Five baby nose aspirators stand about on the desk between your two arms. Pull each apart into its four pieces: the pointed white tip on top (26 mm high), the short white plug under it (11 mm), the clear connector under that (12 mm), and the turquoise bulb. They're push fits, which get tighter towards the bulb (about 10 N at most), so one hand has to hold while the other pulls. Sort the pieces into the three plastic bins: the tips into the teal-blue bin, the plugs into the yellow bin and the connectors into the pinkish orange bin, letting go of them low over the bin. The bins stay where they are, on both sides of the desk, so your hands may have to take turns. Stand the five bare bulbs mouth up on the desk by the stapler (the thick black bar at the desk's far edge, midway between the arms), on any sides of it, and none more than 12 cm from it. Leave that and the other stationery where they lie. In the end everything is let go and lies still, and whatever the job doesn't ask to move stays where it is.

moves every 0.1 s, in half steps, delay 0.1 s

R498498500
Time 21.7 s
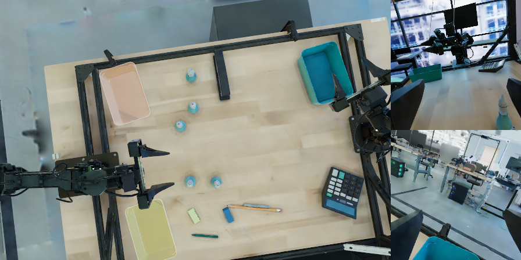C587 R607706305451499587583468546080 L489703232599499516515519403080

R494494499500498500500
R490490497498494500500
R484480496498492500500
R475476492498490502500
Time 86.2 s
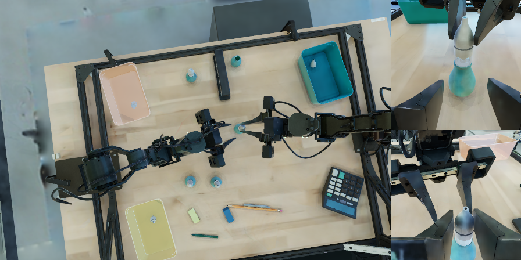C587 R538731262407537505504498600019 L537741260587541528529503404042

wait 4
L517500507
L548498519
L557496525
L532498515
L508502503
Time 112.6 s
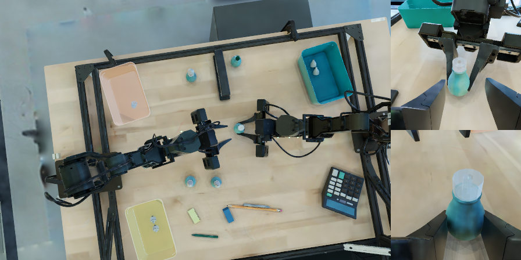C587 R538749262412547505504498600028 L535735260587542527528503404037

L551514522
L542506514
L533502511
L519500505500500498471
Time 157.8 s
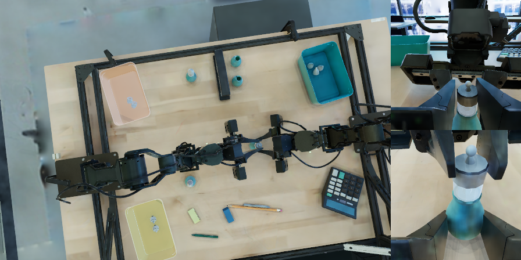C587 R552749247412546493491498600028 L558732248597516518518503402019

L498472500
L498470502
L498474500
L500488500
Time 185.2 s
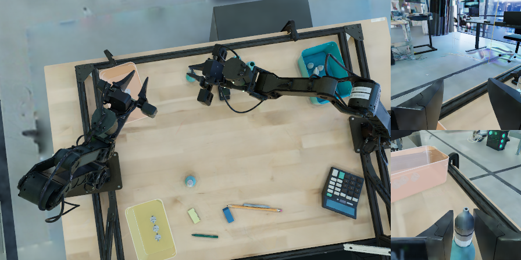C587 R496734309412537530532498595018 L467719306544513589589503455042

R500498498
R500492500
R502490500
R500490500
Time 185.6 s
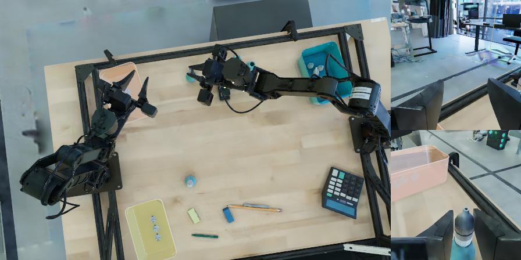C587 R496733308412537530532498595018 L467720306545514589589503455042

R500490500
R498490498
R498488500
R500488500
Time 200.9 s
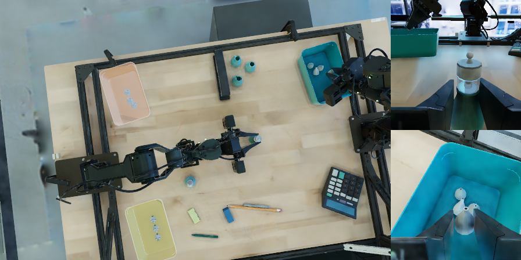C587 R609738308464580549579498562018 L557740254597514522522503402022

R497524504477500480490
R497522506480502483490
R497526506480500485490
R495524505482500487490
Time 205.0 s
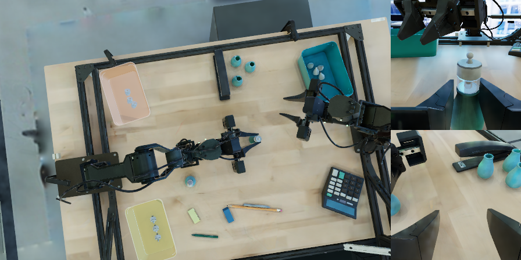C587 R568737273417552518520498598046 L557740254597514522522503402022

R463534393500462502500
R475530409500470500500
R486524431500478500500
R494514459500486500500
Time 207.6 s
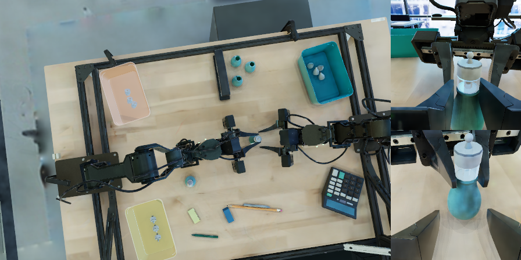C587 R556749253412547497495498600046 L557740254597514522522503402022

R490502501
R490502501
R490500501
R492498501
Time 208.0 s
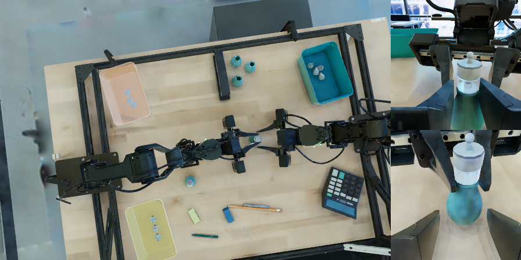C587 R554749253412547497495498600046 L557740254597514522522503402022

R494500501
R492498501
R492500501
R492500499
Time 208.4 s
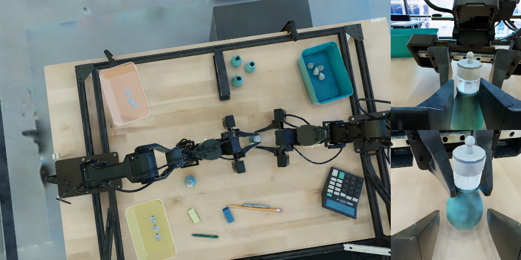C587 R553749253412547497495498600046 L557740254597514522522503402022

R492498499
R492500501
R492500499
R492500501
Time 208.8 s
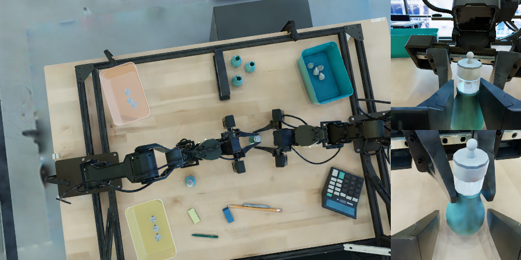C587 R552749252412547497495498600046 L557740254597514522522503402022

R494498499500500502470
R496500501500500502470
R496500501500500502481
R498498502500500500484
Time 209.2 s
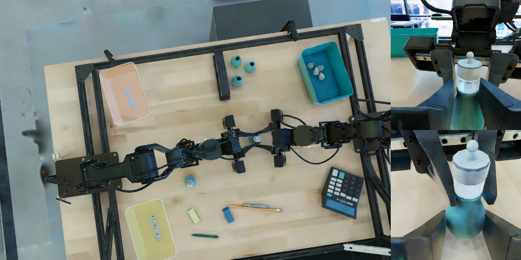C587 R551750252412547497495498600031 L557740254596515522522503402022

R498498500500500500485
R500498500500500500485
hold
hold
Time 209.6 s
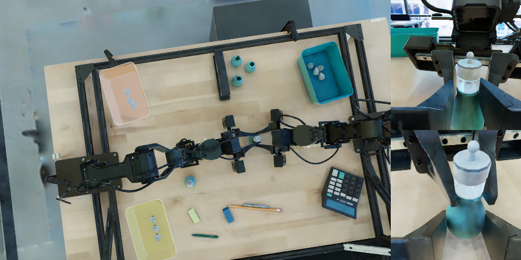C587 R551750253412547497495498600030 L557740254596515522522503402022

L502498500502500500514
L502494498500500500509
L500486500500500498506
L498484500
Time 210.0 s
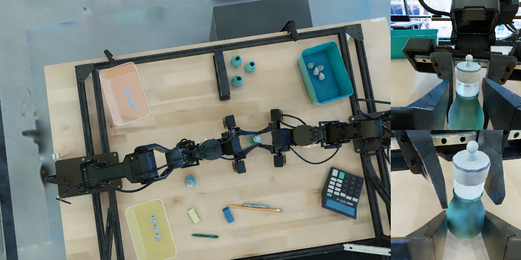C587 R551749253412547497495498600029 L558738254597514522522503402030

L498480502
L498480502
L498484500
L496490499
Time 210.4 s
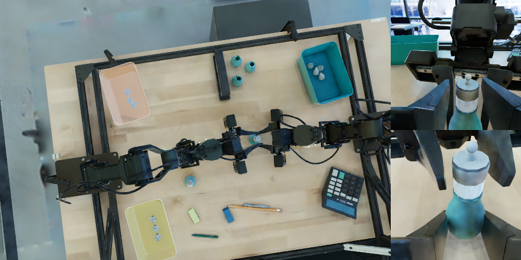C587 R551749253412547497495498600029 L558733254597513522522503402030

L498494500500500502478
L498498500500500502478
L498500500500500502488
L498502500500500502489
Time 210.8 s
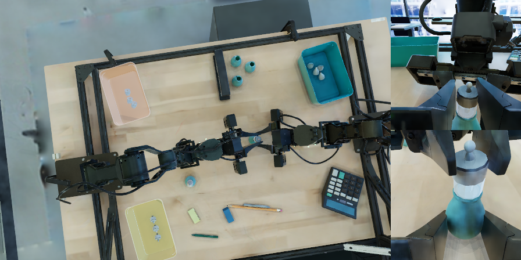C587 R551749253412547497495498600029 L558733254597514522522503402019

L498504500500500502489
L500504500500500500489
L498496500
L498484500
L498478500
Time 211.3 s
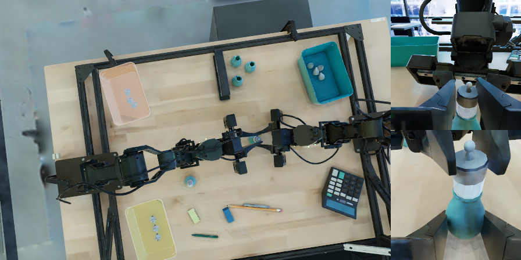C587 R551749252411546497495498600028 L557732254596515522522503402019

L500472500
L500470500
L500474500
L500486502
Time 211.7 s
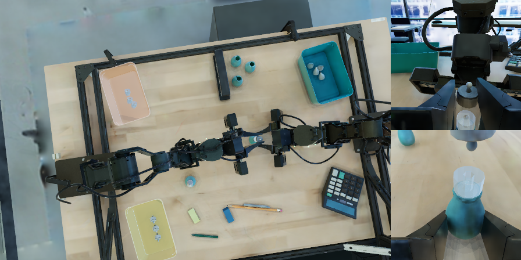C587 R551750252412547497495498600028 L557726254597514522522503402019

L500496502
hold
hold
L485500490499506504490
L472500482499510510490
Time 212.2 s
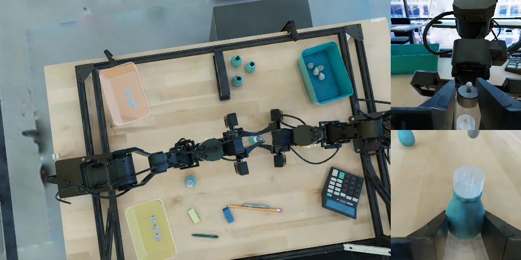C587 R551749252412547497495498600028 L557725253597515521521503402019

L456498469498518514490
L447498462500522516490
L441500459499524518490
L441500459499524518490
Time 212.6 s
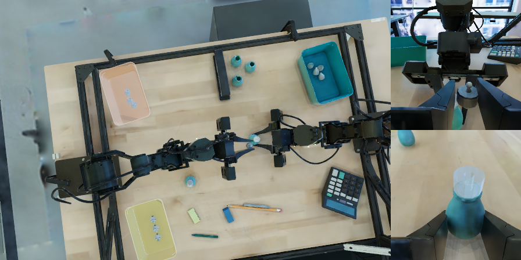C587 R551749252412547497495498600028 L546725246597525507507503400019

L441498459501524518490
L441498459501524518490
L443498459501522518490
L441498459504522517490
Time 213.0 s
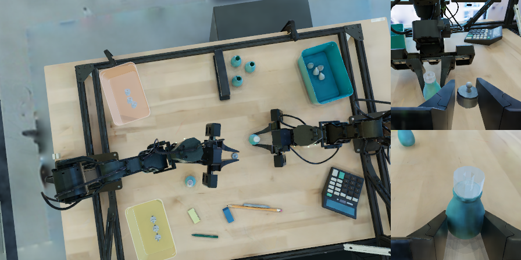C587 R551749252412547497495498600028 L532724236592538490488503401019

L441498459504524517490
L441498461503524519490
L441500459503524519490
L441502461506522517490
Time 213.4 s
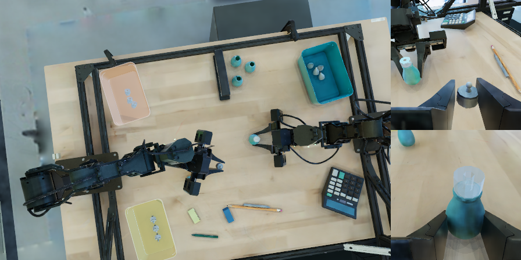C587 R551749252412547497495498600028 L521724229585548478473503404019

L441504459506524517490
L441502459508524517490
L441504461508524517490
L441502461508522515490
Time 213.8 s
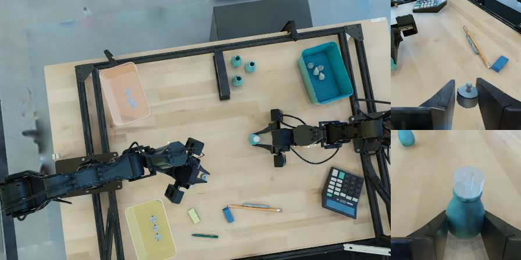C587 R551749252412547497495498600028 L508724221574559467457503410019

L441504461508522515490
L441506461510524516490
L443508461510524514490
L443508461510524514490
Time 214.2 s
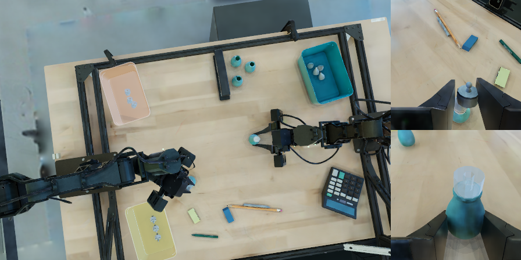C587 R551749252412547497495498600028 L495726213561568460443503418019

L441510461510524514490
L441510463512522514490
L441512463512522512490
L445510464512522512490
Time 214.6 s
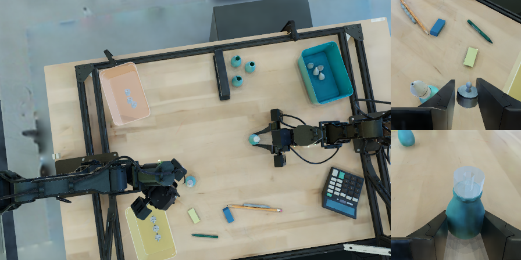C587 R551749252412547497495498600028 L483728205548576456430502428019

L443512463512524512490
L443510463515524510490
L445512464515522510490
L445514462515522510490
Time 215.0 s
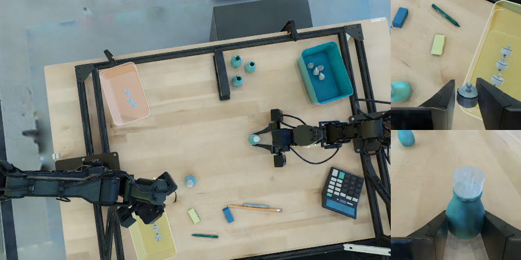C587 R551749252412547497495498600028 L470730198534584457419503442019

L453528463516520513490
L461542464520516513490
L480554473520510513490
L493560479521506511490
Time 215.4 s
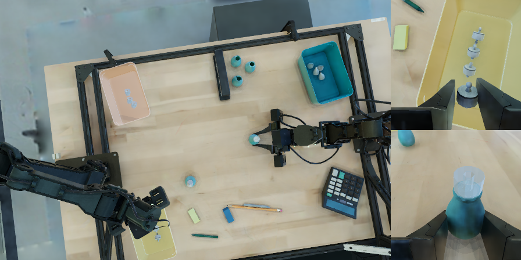C587 R551749252412547497495498600028 L462738192521591465412502452019

L500538488511502508490
L503530492509500505490
L505536495511498506490
L503528494508500503490
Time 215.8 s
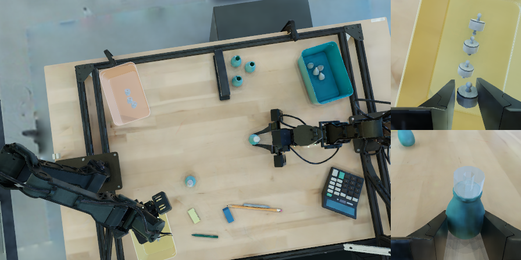C587 R551749252412547497495498600028 L462746189516595472412502453019

L502510498502500500514
L498504500500500502514
L498494502498500500511
L497482506496500497500
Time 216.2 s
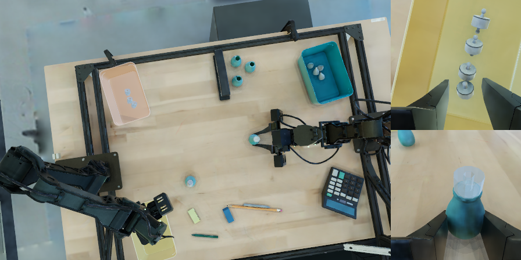C587 R551749252412547497495498600028 L462747189517595473412502453032

L495464509493500495500
L492452511491500495500
L495468507492500497500
L498488502
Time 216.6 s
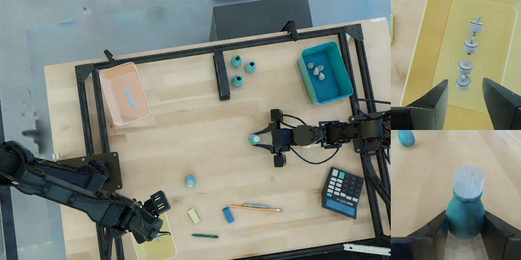C587 R551749252412547497495498600028 L461740191519593468412502452032

L500500500
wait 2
L501486504495500495500
L503470508487500492500
L522464517483490489500
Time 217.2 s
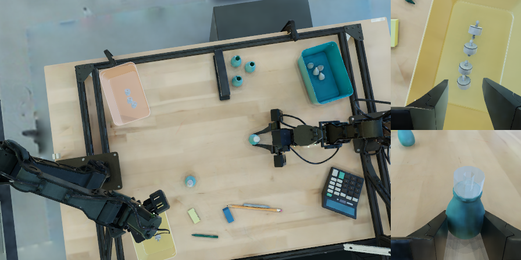C587 R551749252412547497495498600028 L462737192522591464412502452032

L539464522481484489500
L553470526485478490500
L557478527487476490500
L558486529489476490500
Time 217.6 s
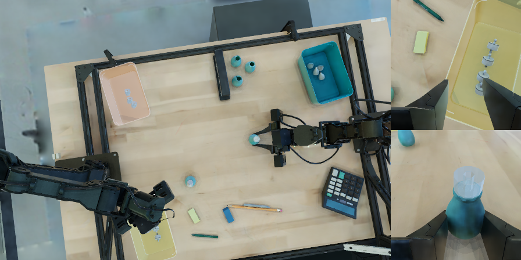C587 R551749252412547497495498600028 L472731196534585459420503440032

L560488533489476492500
L560490535491476493500
L558492535491476491500
L560494535491474491505
